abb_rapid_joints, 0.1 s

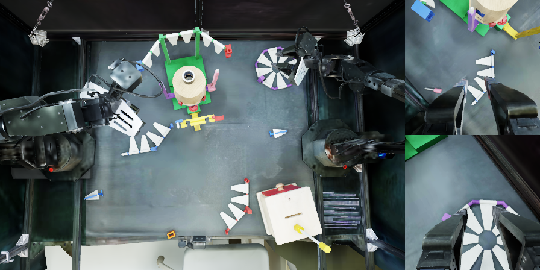R joints -79 -3 54 -89 -38 52, 305 -268 91, 37 70 -61, 89 -46 0, 31. L joints 11 -19 19 15 74 -44, 107 175 252, 28 -23 -93, -62 -79 1, 21. Camera -20 6 857, 9 -2 -100, -1 -100 2
T_ROB_R: MoveAbsJ [-79.1,-2.7,53.8,-88.6,-37.9,52.0], vmax, fine, tool0;
T_ROB_R: g_MoveTo 31.4;
T_ROB_L: MoveAbsJ [10.6,-19.0,18.7,15.0,74.3,-44.1], vmax, fine, tool0;
T_ROB_L: g_MoveTo 21.2;

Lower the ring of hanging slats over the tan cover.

T_ROB_R: MoveAbsJ [-80.8,-2.3,54.6,-87.8,-36.1,52.6], vmax, fine, tool0;
T_ROB_R: g_MoveTo 30.6;
T_ROB_L: MoveAbsJ [11.0,-20.8,19.7,13.3,73.9,-40.2], vmax, fine, tool0;
T_ROB_L: g_MoveTo 21.8;
